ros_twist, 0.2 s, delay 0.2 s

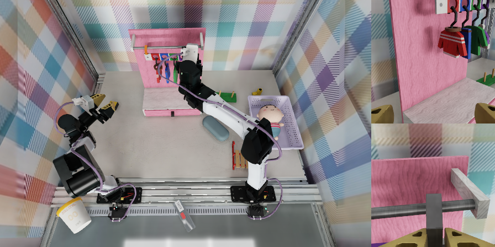R 480 -27 404, 99 -13 2, -13 -99 0, 10. L 345 333 278, 76 -64 9, -65 -76 1, 57. Camera -161 1 954, 50 0 -87, -1 -100 -1

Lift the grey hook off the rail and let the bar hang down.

right_twist: {linear: {x: 0.002, y: 0.001, z: 0.001}, angular: {x: 0.00, y: 0.00, z: 0.00}}
right_gripper: {position: 0.005}
left_twist: {linear: {x: 0.000, y: 0.000, z: 0.000}, angular: {x: 0.00, y: 0.00, z: 0.00}}
left_gripper: {position: 0.057}
